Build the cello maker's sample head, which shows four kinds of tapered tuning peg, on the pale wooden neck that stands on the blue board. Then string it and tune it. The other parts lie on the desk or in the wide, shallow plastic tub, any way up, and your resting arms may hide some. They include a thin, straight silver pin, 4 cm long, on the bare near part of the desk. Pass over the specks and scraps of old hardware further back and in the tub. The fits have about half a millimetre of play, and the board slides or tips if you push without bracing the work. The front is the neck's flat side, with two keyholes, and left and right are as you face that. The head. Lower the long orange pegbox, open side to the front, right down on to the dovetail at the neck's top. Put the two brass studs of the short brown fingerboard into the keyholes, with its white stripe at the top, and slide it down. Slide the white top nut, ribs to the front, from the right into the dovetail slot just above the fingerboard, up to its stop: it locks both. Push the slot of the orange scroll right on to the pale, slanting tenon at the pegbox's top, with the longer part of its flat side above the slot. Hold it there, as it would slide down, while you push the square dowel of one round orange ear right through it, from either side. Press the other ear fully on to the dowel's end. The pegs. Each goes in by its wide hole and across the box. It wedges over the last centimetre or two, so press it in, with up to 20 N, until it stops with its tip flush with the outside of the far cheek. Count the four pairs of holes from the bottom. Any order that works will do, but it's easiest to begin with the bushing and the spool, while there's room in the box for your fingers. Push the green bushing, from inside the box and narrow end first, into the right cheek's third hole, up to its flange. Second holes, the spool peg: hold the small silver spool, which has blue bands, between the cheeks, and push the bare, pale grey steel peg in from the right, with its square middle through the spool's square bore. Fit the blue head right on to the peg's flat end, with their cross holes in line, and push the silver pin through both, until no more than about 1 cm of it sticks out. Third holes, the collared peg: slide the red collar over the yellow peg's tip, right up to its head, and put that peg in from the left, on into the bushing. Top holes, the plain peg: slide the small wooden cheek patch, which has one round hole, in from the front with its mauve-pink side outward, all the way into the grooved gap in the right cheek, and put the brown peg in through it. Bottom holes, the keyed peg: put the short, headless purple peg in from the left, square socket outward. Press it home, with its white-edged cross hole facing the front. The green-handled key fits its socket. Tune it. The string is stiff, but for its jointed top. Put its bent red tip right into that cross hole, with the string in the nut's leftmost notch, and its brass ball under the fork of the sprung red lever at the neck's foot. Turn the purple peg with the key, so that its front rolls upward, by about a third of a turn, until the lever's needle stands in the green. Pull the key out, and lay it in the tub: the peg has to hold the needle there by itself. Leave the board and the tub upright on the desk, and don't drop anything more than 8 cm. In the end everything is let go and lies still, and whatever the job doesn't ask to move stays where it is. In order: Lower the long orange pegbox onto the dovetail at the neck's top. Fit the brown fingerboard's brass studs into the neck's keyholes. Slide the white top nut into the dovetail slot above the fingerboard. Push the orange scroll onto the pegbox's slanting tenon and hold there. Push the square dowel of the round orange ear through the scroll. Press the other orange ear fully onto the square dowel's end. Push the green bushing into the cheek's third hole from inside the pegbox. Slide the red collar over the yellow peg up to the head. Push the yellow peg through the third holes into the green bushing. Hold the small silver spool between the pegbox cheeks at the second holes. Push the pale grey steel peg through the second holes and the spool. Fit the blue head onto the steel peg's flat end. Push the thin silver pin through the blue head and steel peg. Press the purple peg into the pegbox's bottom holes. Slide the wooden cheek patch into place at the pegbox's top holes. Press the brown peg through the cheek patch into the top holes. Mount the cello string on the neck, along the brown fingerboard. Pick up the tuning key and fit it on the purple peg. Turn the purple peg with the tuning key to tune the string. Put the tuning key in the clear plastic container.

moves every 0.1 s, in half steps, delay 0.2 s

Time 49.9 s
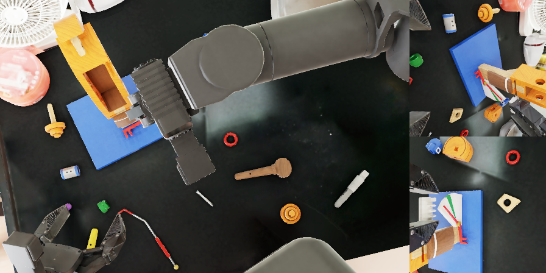C581 R477704297487596524411500454041e570638301 L452718253529559576595472486108e435657124

R490496491
R490498491
R492498493
R491500495e493482504
R489500495e490478505
R490496499
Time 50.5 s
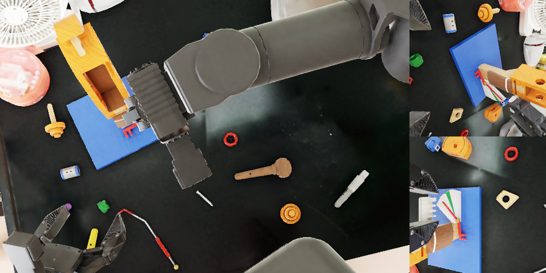C581 R476704295487596523411499454041e568637301 L452718253529559576595472486108e435657124

R487496496
R483496493
R487496494
R491498495e497490503
R492498498e498490501
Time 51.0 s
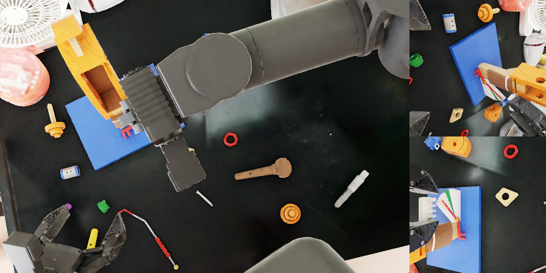C581 R475704294488596524411501454041e566635301 L452718253529559576595472486108e435657124

R492496498
R493496496
R493496496
R493496496
R494498498
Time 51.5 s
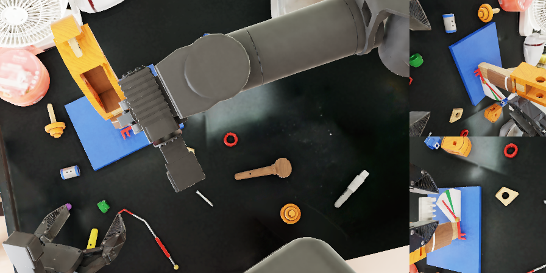C581 R474704294488596524411501454041e566634301 L452718253529559576595472486108e435657124

hold
hold
hold
R503498503499502502490
R509498505498504501490
R513498506
